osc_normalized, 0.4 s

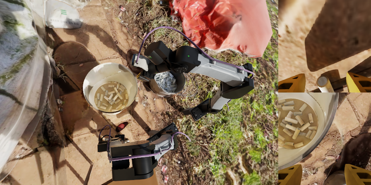R 387 181 427, 40 27 -88, 76 -63 15, 47. L 75 418 77, -17 -13 -98, 87 -48 -9, 46. Camera 218 422 930, 13 -33 -93, -48 -85 24

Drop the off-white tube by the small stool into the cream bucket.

[0.026, -0.354, -0.045, 0.011, 0.160, -0.386, -0.03, -0.003, -0.023, -0.011, -0.027, -0.003, -0.002, 0.38]
